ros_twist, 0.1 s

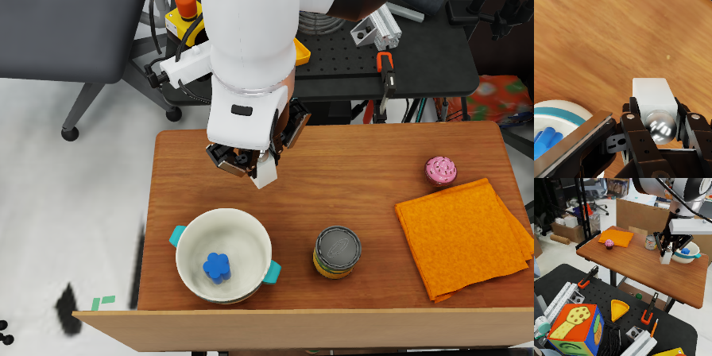R 539 -79 82, 0 1 -100, -57 82 1, 31. Camera 853 -56 645, -46 -2 -89, -2 100 -2

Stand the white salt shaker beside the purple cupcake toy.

twist: {linear: {x: 0.000, y: 0.000, z: 0.000}, angular: {x: 0.00, y: 0.00, z: 0.00}}
gripper: {position: 0.000}
